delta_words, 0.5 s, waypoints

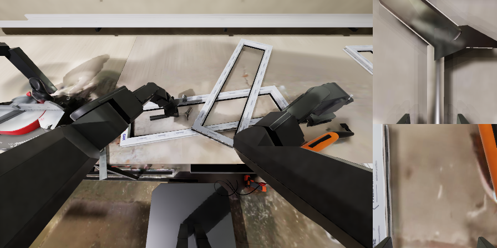R 522 464 290, 33 94 6, 16 0 -99, 59. L -58 602 417, 39 92 7, 18 0 -98, 33. Base. Camera 626, 0 87 50, 100 0 0

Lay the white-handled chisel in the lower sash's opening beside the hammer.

R right 0 open 1 L left 5 up 37 near 4 tipnear 1 tipleft 1 open 1 B500500500
